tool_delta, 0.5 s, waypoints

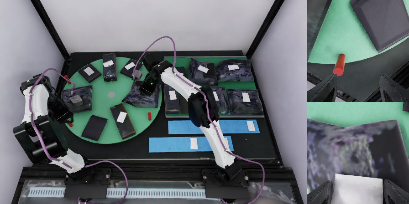R -62 879 594, -41 90 17, 37 0 93, 56. L -402 823 406, 13 99 -1, 65 -9 -76, 48. Camera 965, -2 86 51, 100 2 0

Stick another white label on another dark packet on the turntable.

R500500500500500500494 L485473510510495498501
